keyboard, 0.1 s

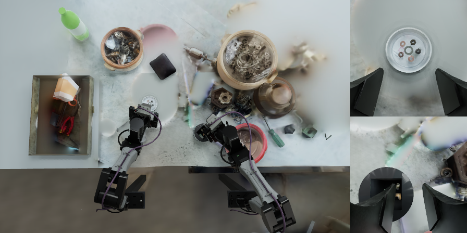R 153 1204 66, -57 58 59, 72 0 69, 43. L -143 1278 143, 22 52 82, 97 0 -25, 87. Camera 1306, 0 100 9, 100 0 0

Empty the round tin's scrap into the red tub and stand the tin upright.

R> a1 f3 w1 x1 L> f3 w1
